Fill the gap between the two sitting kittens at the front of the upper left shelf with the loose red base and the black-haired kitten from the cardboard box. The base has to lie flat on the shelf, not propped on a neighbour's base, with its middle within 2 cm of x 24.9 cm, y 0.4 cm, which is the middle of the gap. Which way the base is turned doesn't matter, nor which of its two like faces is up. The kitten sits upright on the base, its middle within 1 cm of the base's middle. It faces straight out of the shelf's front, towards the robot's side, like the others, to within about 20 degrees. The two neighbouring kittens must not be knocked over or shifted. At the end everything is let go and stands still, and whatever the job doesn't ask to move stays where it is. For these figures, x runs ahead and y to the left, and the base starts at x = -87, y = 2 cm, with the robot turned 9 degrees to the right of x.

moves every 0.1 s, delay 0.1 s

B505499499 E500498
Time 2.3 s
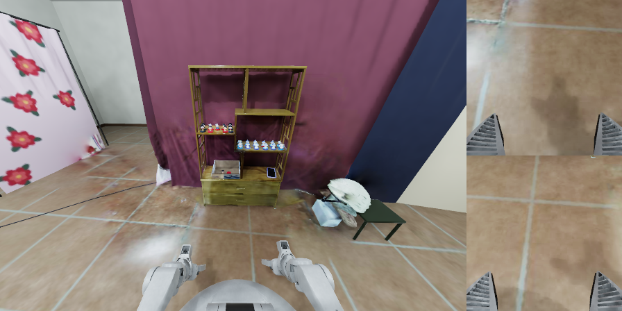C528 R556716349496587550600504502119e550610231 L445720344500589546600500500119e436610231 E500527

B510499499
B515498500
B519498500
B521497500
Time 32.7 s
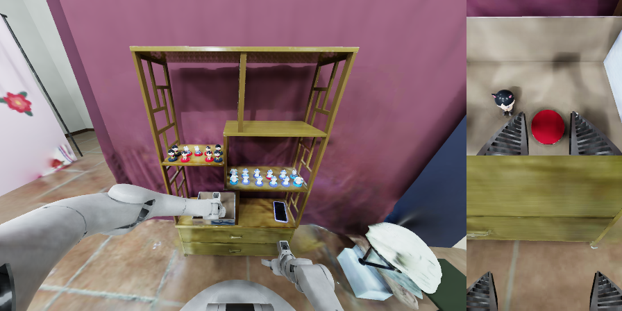C527 R559717349496586550600504502119e553612231 L479692411502579562600499499055e437561316 E500527

L500505499
L500505499
L501506499
L501505500
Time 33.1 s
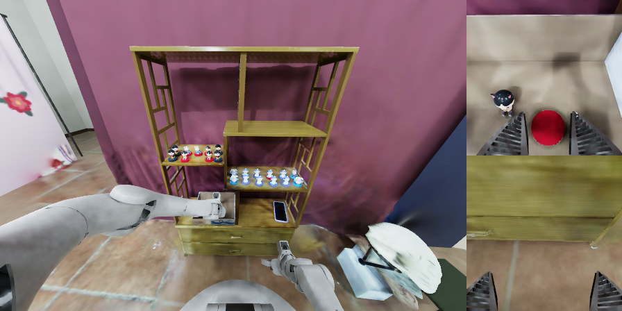C527 R559717349496586550600504502119e553612231 L479693411502579562600499499055e438562316 E500527

L500505499
L500505499
L500505499
L500505499
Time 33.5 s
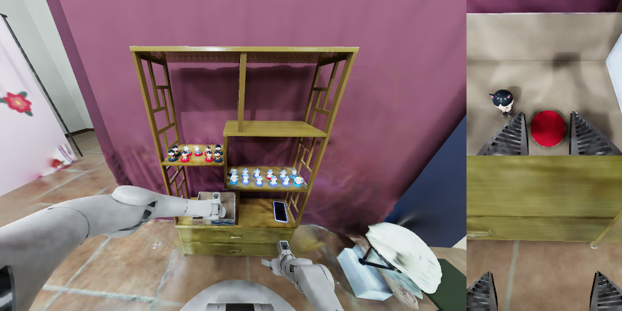C527 R559717349496586550600504502119e553612231 L479693412502579562600499499055e439562316 E500527

L500505499
L500505499
L501504499
L501503498
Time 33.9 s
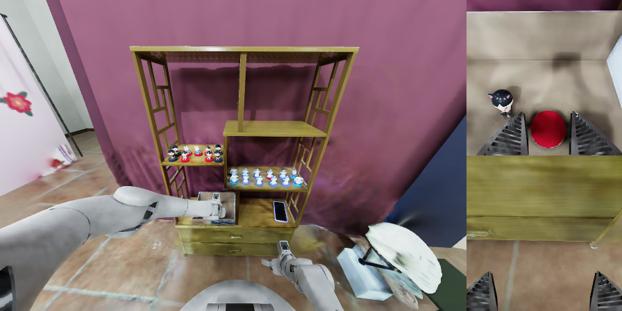C527 R559717349496586550600504502119e553612231 L479694412502579562600499499055e440563316 E500527

L500503498
L500503498
L500503498
L500502499
hold
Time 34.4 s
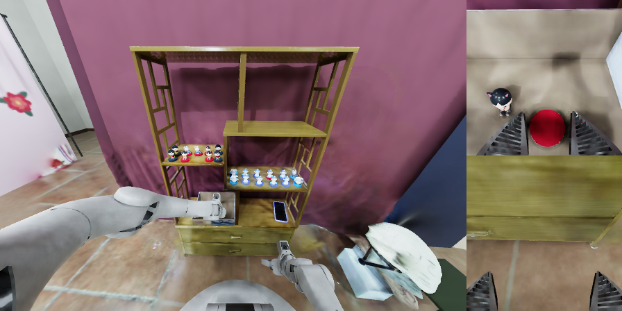C527 R559717349496586550600504502119e553612231 L479695412502579562600499499055e440563316 E500527

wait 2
L499501499
L499502498
L500501497
L501501498
L501501498
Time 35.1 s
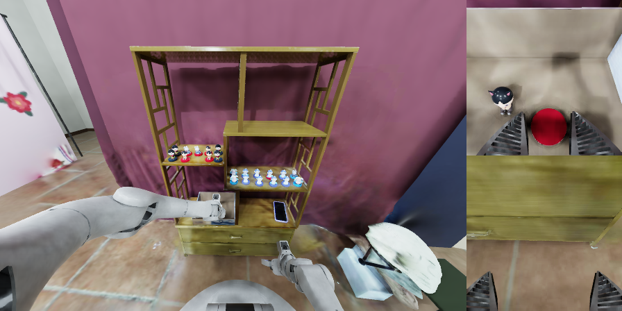C527 R559717349496586550600504502119e553612231 L479695411502579562600498499055e440563315 E500527

L501501499500500501495
L501501499500500501495
L501501499500500501492
L500501500500500501492
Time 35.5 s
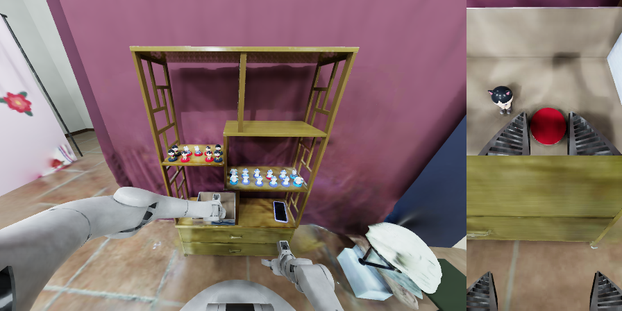C527 R559717349496586550600504502119e553612231 L479695411501579562600499499049e440563315 E500527

L500501500500501500492
L501501500500501500492
L501501500500500500492
L501501499500500500495
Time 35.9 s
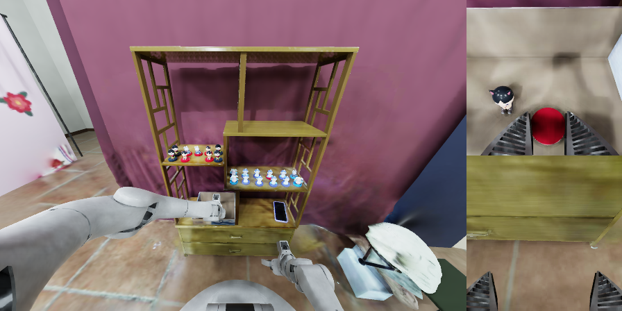C527 R559717349496586550600504502119e553612231 L479695411501579562600499499042e440563315 E500527

L501501499500500500495
L501501499500500500506
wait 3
L500495498
L500489497
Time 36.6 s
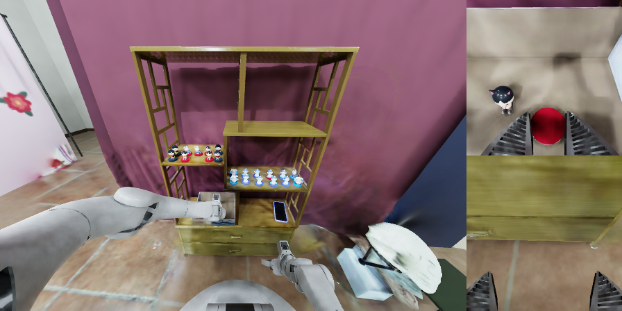C527 R559717349496586550600504502119e553612231 L479695411501579562600499499042e439563315 E500527

L498489500
L496487502
L496485500
L496483500
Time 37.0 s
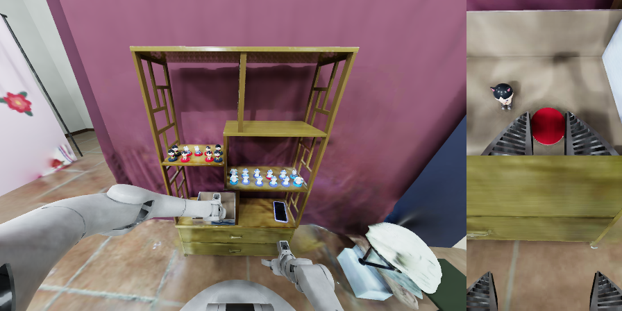C527 R559717349496586550600504502119e553612231 L480692408502579561600499498042e436561316 E500527

L495483500
L495483500
L495483499
L496484500
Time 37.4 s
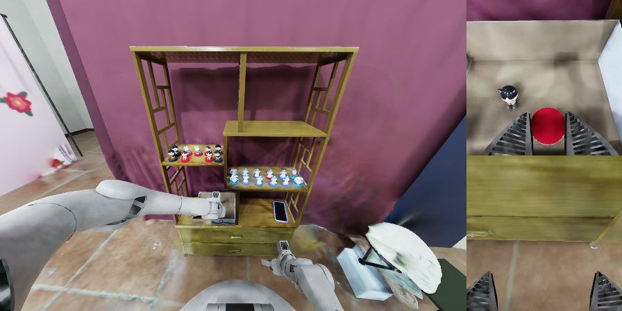C527 R559717349496586550600504502119e553612231 L479686406502579561600499498042e431557316 E500527

L496484499
L495483499
L495483499
L496489502
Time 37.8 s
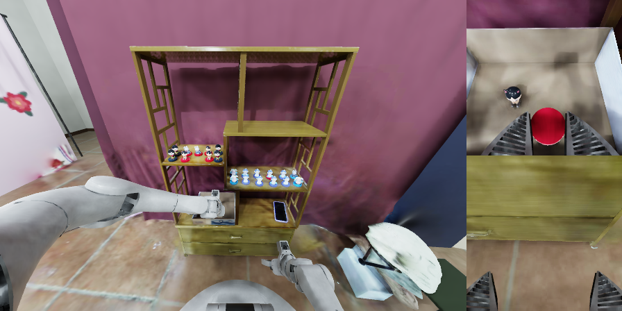C527 R559717349496586550600504502119e553612231 L479681404502579561600499498042e427554316 E500527

L497494504
L497497504
L497497504
L497497503
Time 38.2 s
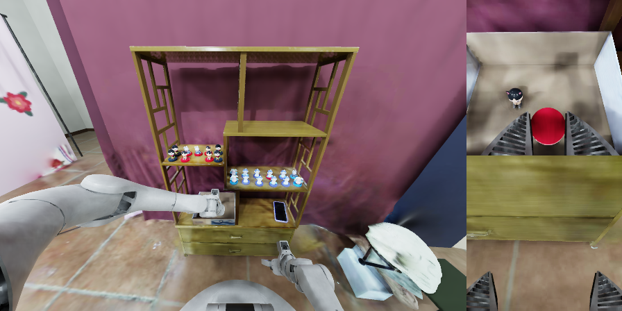C527 R559717349496586550600504502119e553612231 L478679404502579561600499498042e426553315 E500527

L498498502
hold
hold
hold
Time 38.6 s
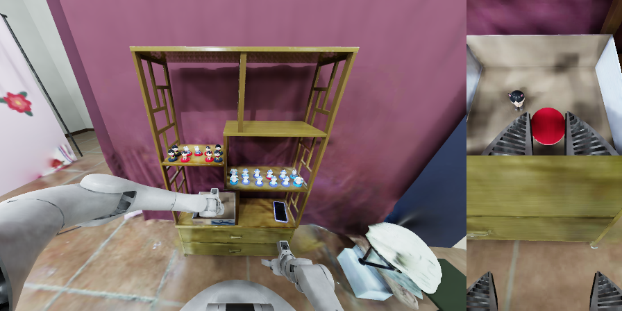C527 R559717349496586550600504502119e553612231 L478679404501579562600499499042e426553315 E500527

hold
L497498500e498497500
L491490499499501501500e491489500
L482477497498501502500e482477499
L474465492497501503500e474466496
L469454487496502503500e467457491
